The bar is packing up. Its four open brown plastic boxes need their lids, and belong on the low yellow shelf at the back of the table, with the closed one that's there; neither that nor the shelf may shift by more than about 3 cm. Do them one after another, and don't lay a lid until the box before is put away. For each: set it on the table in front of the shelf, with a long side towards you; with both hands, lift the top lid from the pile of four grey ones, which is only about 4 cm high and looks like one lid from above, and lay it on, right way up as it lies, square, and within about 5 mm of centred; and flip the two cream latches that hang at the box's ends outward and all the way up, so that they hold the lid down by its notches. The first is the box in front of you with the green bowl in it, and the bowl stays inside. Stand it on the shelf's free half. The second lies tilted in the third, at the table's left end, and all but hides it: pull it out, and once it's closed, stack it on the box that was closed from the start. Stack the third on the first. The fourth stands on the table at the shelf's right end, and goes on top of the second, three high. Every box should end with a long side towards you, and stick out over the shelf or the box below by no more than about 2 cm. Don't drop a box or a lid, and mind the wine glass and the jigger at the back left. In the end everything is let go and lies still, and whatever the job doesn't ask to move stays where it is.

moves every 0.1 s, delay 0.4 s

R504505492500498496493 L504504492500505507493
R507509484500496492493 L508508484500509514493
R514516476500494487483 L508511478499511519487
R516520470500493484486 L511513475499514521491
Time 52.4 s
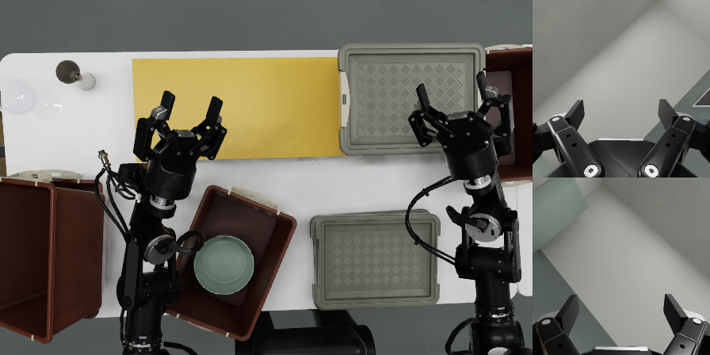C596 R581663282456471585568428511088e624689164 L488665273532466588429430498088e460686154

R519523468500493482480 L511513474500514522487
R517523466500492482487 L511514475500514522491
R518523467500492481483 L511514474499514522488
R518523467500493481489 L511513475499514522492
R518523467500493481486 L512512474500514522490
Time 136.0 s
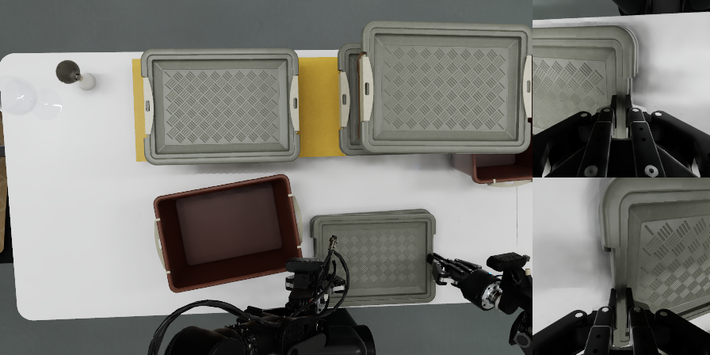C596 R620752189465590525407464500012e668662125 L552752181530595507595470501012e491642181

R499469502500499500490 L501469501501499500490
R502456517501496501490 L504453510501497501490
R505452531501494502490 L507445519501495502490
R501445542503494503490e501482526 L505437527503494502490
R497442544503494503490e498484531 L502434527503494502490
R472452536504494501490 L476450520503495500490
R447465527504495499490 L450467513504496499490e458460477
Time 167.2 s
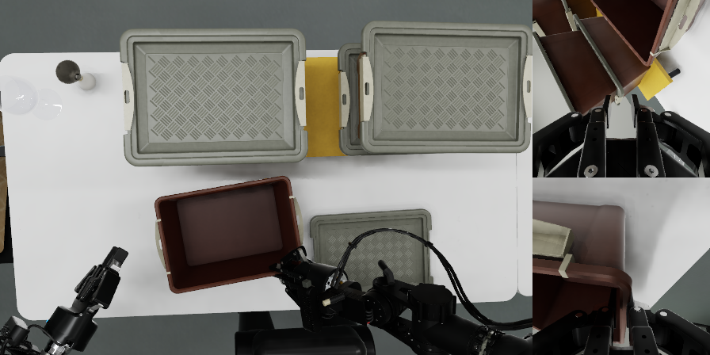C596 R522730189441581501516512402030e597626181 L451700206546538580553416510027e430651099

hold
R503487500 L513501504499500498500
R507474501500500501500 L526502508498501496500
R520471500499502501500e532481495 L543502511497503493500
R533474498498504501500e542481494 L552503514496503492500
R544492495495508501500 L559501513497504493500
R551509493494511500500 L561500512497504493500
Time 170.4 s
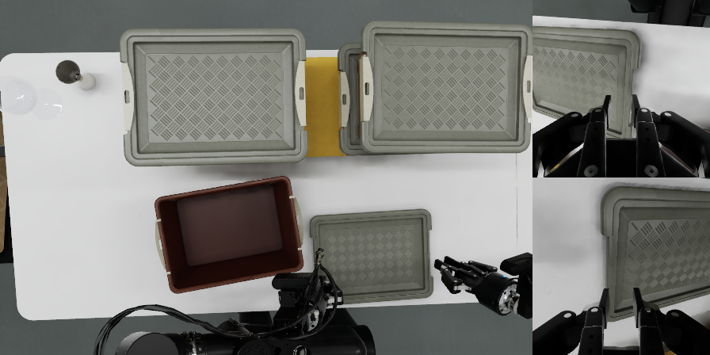C596 R622744190464590524407464495028e659627153 L549743179532594513594467506027e472653178

hold
hold
hold
R497508502 L502508502
R495515504 L504515504500501501500
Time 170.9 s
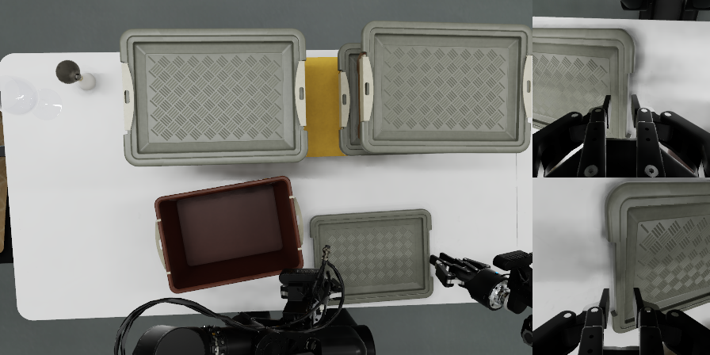C596 R621748190464591523407464497028e657631158 L550748180530595513595469505027e479653179

R494515502 L503516501e516499502
R495511500 L503512501e517494503
R497507500 L501507503
R498504500 L500504502
R499501500500500500473 L500502500500500500473
R499500500500500500473 L500501500500500500473e505496501
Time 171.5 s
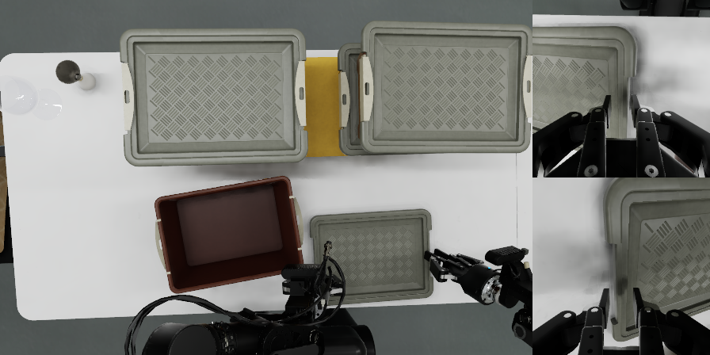C596 R619753191465591523407465497028e656634161 L551753181530595512595470505027e483654180

R500500500500500500486 L500500499500500500486e505496501
R500500500500500500490 L500500500500501501489
R500500500500500500490 L500500500500500500489
R500500500500500500490 L500500499500500500489
R500485501 L500486500
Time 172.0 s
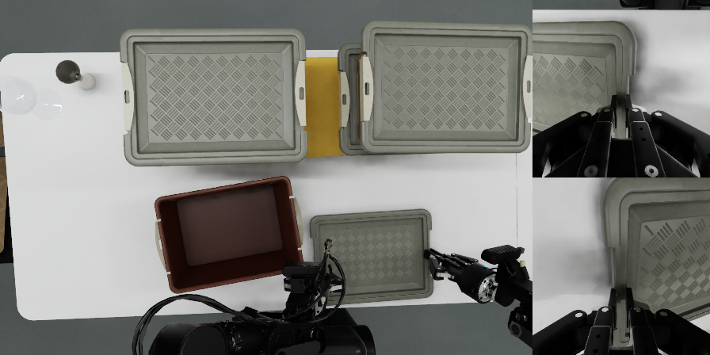C596 R619754191465591523407464497012e655635162 L552754181529595513595470505012e485652180

R501471501 L501471500500499501490
R504457517501497502490 L506455508500496501490
R508451529501495503490 L510446513500494502490e509452500
R510443539502494503490 L515437519501494502490e513444497
R511440541502494502490 L517433521502495502490
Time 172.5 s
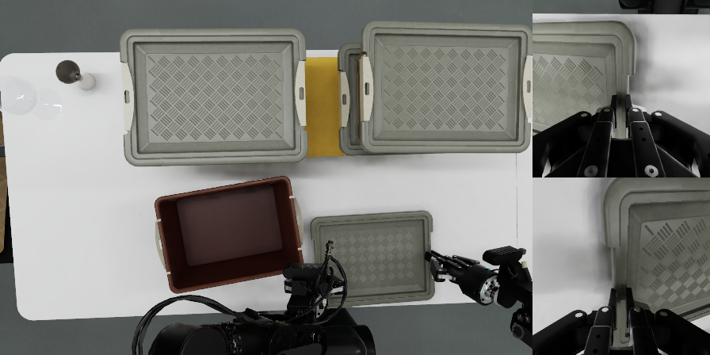C596 R619749191465591522407464497012e656632160 L552749181528595512596471505012e486647180

R484448536503495501490e497485494 L488443519502495501490
R456457528503497501490e491487504 L460453515503497500490e462452481
R440476512502498501490 L442476506
R436491503502498499490 L437494502
R437499496502499498490 L437504497500501499490
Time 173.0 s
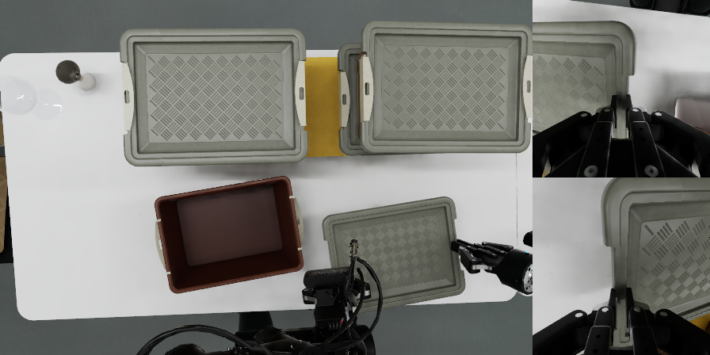C596 R619723205459590517409461488012e655620155 L554720188523596514595474516012e484627178

R438501494e474498525 L438506497e454488470
R439501496e470501527 L440505498499500498490e460487466
R438500500500499499490 L438501503
R438499503 L439500505
R439498506 L440499507500499499490
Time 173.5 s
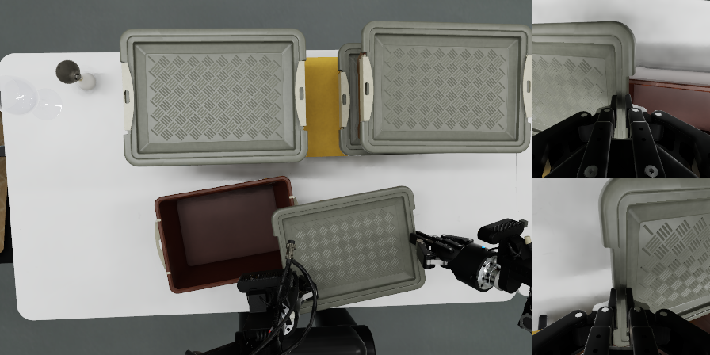C596 R588717208460589520408462487012e644615163 L522715190524596517595473515012e460616165

R439497509 L441497510
R439497510501499498490 L441496510499499498490
R441497513e453511515 L442496512
R442496514500498499490e454514511 L444496513499497498490
R454498512 L455496511499497499490
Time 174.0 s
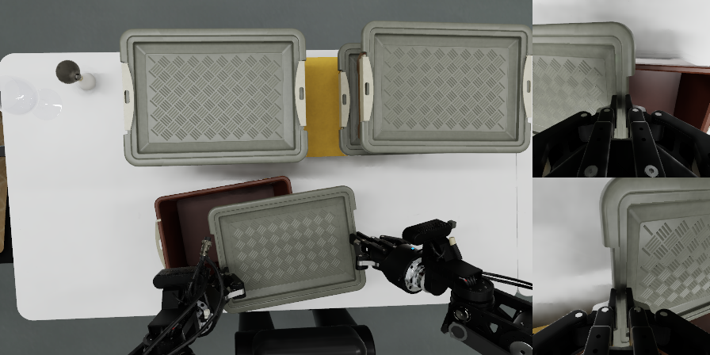C596 R556716209461590520408462488012e624616175 L491715192526595516595472513012e442615147

R463498510 L465497509
R481499505 L482498505
R494500501 L495499502
L501499501
L501499501
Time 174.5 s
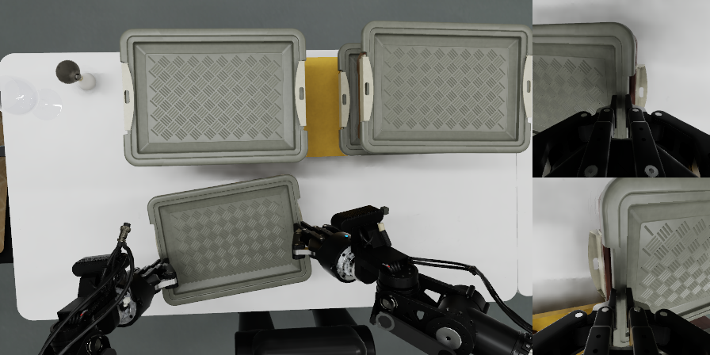C596 R532715215462590519408464487012e605620180 L467713197527595516595471514012e435618137

L501499501
L501499501
L501499501
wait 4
R507505499 L508505500
R514509498500500499490 L516510499500500499490
R513515496 L514516497
R507519497 L508519497
R503518497 L504518498
R500516498 L501516498
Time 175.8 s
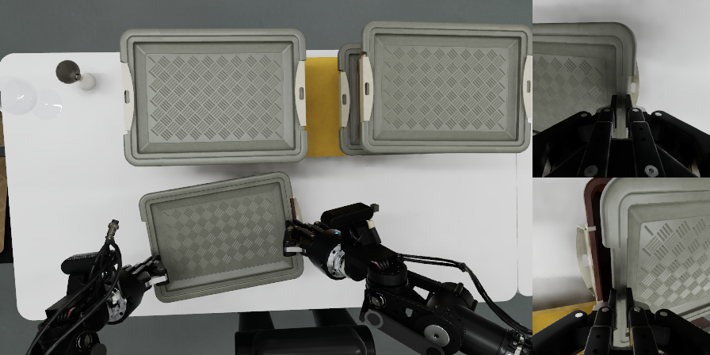C596 R532716216462590520408464486012e602622181 L466715198527595516594471516012e435619138

R499510499 L500511498
R499506498 L501506498
R499502499500500500515 L501503500500501500514
R499501500499500500515 L500502500500501500514
R499500500499500500511 L500501499499500500511
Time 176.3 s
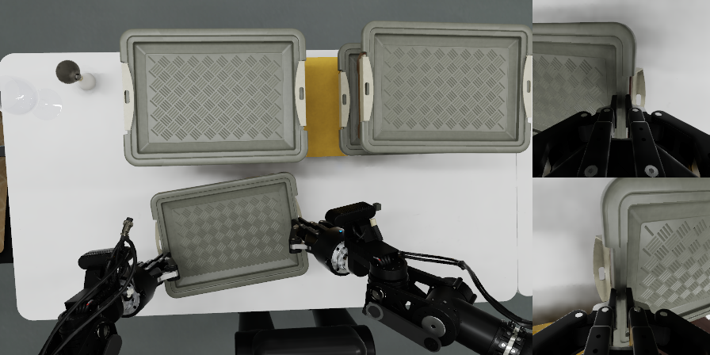C596 R534724215463591519407465487012e603626182 L468723197528595516594470516012e436621142

L499501498
L499501499
L498501499
L499501499
R503488498501499502500 L493489496
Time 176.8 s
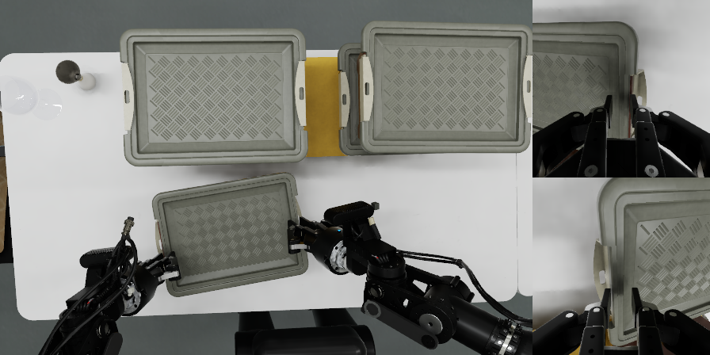C596 R534724215463591519407465487025e603626182 L469723197529595516594469515025e436621142

R507476496501499504500 L488477494
R508484499501499510513 L504477504503498500492
R508499500502498514513 L524484513505497500492
R511508497500499511508 L526489511504499500494
R508507496500500511511 L525488512505499500491
R506505498501500514510 L528486514506497499492
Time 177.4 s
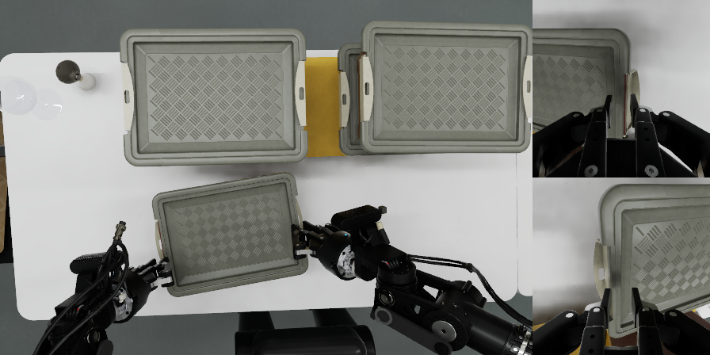C596 R534718214455587519411458484030e608624181 L467717197527595517594470517022e435620139

R507506497500500512506e525518499 L525488511505498499495
R507507498500503513507 L527494510508498497500
R505506497501505517506 L533497511511496495500
R507509496501508517508 L531504505510496493493
R507511496500510516505 L527509502510496492493
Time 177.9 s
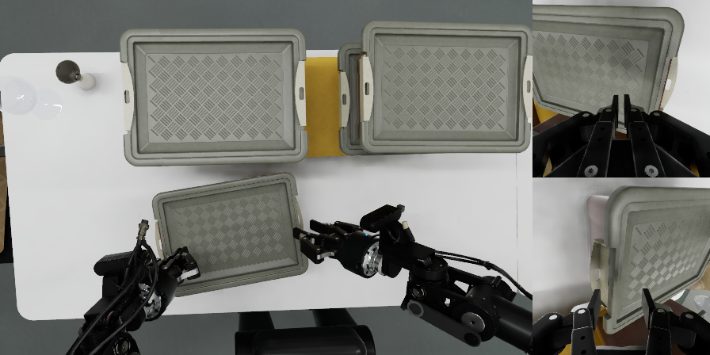C596 R537721213438576519422441481047e620630181 L479711203527593525593468519009e437617141

R505511495500510515505 L521513499510496493500
R505510496500510515500 L520514496510496492500
R504509496500511515500 L519514497509496492500
R505510497500512515500 L518515496509496492500
R506512496500512515500 L517516496508497493500
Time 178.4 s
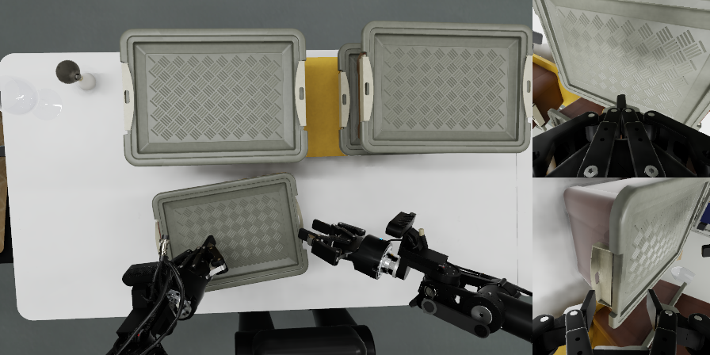C596 R538723213421554530440421486057e631643180 L492712208533582546588455518000e437619144

R507514495500512514500e511547479 L515519493506497494500
R498513495500511514506e504550477 L506517491504498496500
R490512497499512514506 L497516487e494516496
R479507498499507508500 L493513489e492512492
R473502499499502503500 L493511492
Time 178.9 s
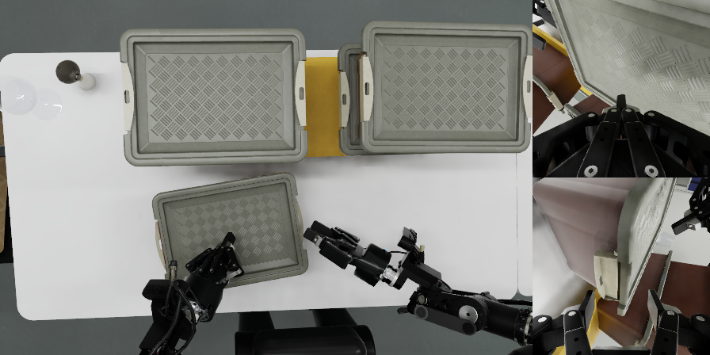C596 R540726212417527549465406494059e635663175 L502718209539565565579440513000e438629151

R483493501e497511494 L496506496
R495489500e508506491 L497504498
R507493501 L497504498
R508492501 L497504498
R508491501 L497504498e496505494
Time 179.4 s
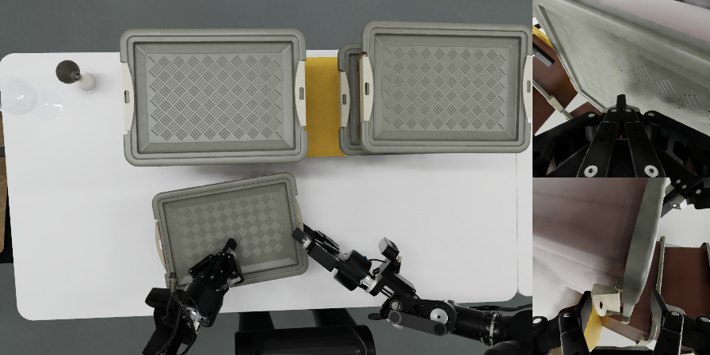C596 R531727212420517557477403497065e633677170 L501723205540563566578438512000e437635151

R508489502 L497504498e495505493
R507487502e513498493 L497504498
R505486502e513499492 L497504498
R503486500 L497504498
R501488499 L497504498
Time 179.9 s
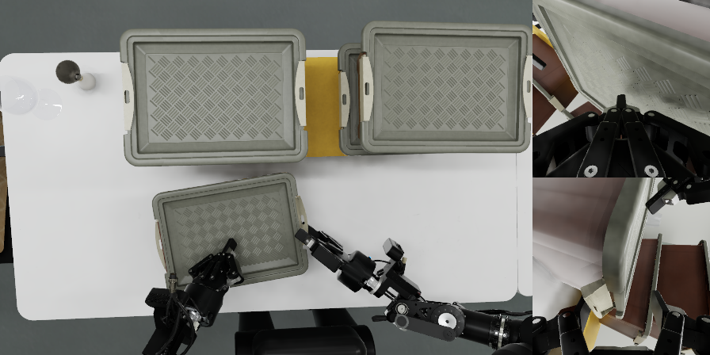C596 R536725213421519558476403499066e637677167 L501723205540563566578438512000e436636150

R500491500 L497504498
R498491500 L498504498
R497492500 L498504498e496505494
R497492500 L497504498e495505493
R495494500e501504497 L497504497
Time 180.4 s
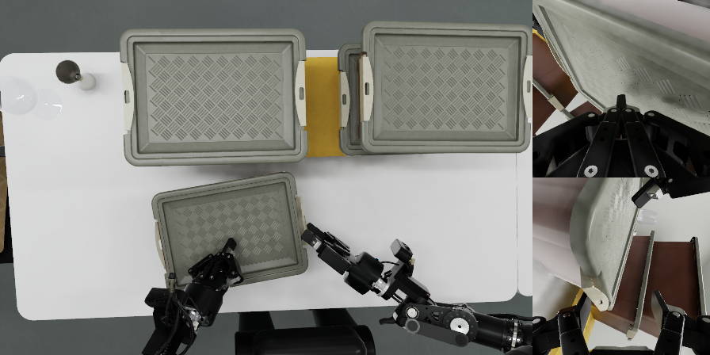C596 R537720213420518558477403498066e640676166 L501723205540563566578438512000e435637149

R493495499e500506496 L497504497
R493498497 L497504497
R494499497 L497504498
R496498498 L498504498
R496498497 L498503497
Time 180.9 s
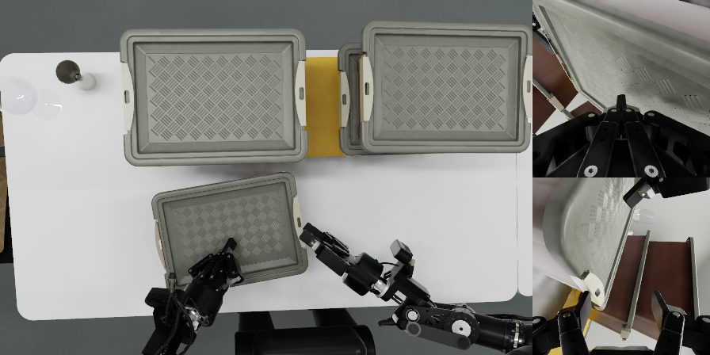C596 R535717213421518558476403497066e640675166 L501723205540563566577438512000e435638148

R496498497 L498503497
R496498497 L498504498
R497498497 L498504498
R497498497 L498503498
R497498497 L498503498
R497498497 L498504498
R507494498 L504494503499500501514
R517490500500498500500 L510484509500500501506
R504490503500496498486 L502480518508498501514
R486491503500495496486 L493482523516497501510
R477492500500494496479 L488489520517495502524
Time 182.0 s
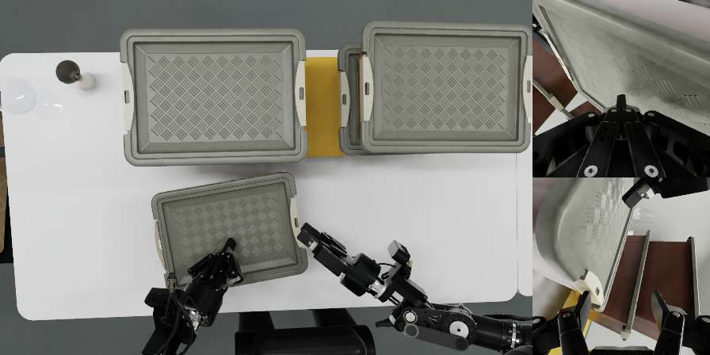C596 R535716212420518558477403498066e640675166 L501723205539564566578439513003e435638149

R477494499499493496486 L488493516516495503518e495526494
R478495500499493496480 L487494511514496502521e487535477
R479494501500494496486e488496510 L479495509513493500513
R477495500500493495480e486496511 L473497504511493499514
R475497499499493494486 L470498499510493498509
